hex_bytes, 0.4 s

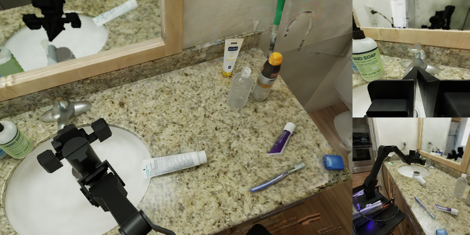R -306 663 366, -59 21 78, 79 0 61, 0. Camera 758, 0 85 52, 100 1 0

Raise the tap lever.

8197FD89E7FE824801FFF
